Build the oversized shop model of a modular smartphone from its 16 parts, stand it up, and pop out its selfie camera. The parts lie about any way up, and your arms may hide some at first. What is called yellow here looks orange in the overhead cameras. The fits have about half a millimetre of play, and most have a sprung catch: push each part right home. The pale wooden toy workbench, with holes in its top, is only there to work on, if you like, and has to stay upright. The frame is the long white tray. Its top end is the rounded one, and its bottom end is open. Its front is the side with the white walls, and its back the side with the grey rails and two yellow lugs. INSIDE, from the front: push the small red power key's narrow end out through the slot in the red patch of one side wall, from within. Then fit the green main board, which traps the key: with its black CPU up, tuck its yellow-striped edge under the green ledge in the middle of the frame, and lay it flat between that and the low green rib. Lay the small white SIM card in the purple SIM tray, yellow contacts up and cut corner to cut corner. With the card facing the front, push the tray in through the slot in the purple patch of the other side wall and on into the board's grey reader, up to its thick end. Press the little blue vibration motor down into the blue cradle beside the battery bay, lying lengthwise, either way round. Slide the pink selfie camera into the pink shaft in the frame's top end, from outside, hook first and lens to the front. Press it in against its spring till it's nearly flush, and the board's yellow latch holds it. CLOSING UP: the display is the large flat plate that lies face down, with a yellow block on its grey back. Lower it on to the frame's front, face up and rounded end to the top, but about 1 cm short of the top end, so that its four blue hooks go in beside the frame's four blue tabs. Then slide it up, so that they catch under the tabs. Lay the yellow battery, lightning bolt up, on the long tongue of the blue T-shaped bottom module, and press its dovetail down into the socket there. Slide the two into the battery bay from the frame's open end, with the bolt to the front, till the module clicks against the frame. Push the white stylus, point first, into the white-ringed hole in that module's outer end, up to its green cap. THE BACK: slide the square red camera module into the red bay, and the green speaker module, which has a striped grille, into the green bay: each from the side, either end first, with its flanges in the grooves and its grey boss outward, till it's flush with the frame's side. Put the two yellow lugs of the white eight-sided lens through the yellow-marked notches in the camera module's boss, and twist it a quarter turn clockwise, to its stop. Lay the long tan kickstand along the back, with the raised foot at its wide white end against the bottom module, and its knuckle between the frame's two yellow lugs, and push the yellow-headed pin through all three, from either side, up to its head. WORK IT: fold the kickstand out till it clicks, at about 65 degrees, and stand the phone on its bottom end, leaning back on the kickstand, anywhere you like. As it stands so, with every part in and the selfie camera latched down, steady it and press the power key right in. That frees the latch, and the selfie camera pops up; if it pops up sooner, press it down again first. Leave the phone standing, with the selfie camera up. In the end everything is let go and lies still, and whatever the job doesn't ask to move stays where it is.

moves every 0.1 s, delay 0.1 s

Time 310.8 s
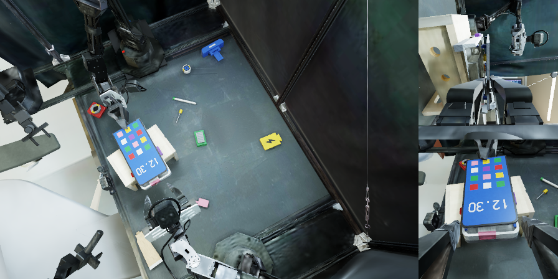C573 R465692274452536580586503551059 L430719329554500416506600504004

R500510503500501496500 L501497500
R500510503500501495500 L501497499501499501497
R500511503499501496500 L501496499
R500511503500501495500 L501497499501499502497
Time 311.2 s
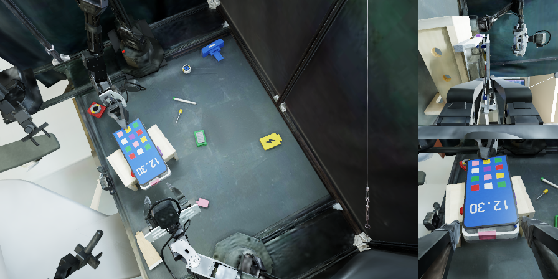C573 R465692274452535580586502551059 L430719329555502416505600506004

R500511502500501496500 L500497499
R500510503500501495500 L500498499501499501497
R501511503500501495500 L500498499
R501512503499502495500 L501498499
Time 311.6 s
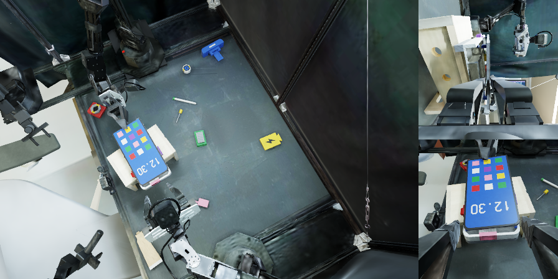C573 R465691274451535580586503551059 L430718329555504417504600507004

R500511503499501496500 L500498499
R500511503500501495500
R500510503500501495500
R501510503500502495500
